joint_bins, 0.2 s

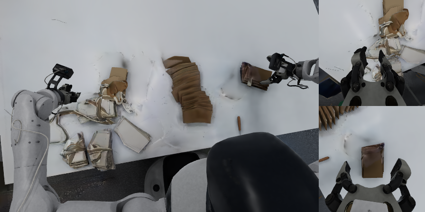R joints 17 -13 -25 -76 -23 -57 14, 467 -398 109, 35 61 -71, 87 -50 0, 121. L joints -36 -16 34 -78 -7 -29 -58, 487 474 185, 36 -21 -91, -49 -87 1, 32. Camera 199 152 1072, 19 -3 -98, -17 -99 0

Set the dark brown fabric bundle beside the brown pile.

128 128 128 128 128 128 128 255 128 128 127 128 128 128 128 68
